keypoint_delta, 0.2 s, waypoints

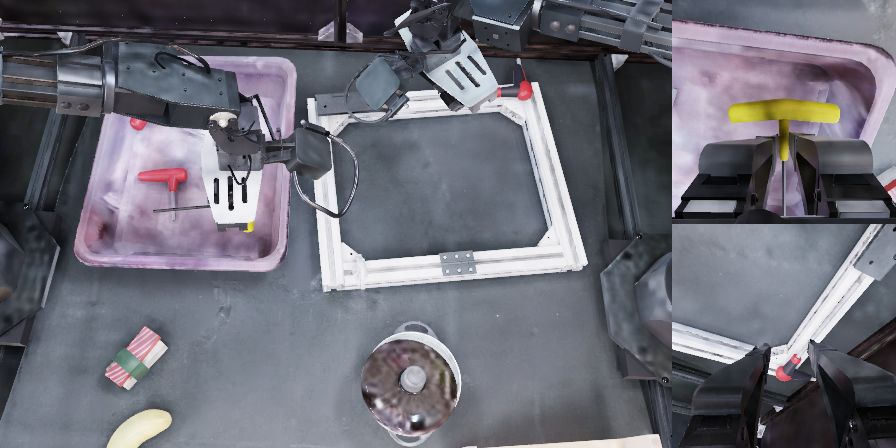R 153 647 471, 17 98 9, -52 1 86, 27. L -136 680 330, -9 100 0, 10 1 -99, 7. Camera 778, 0 92 40, 100 0 0

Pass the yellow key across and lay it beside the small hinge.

R478493458504499516486499502 L521474528515501507504501489
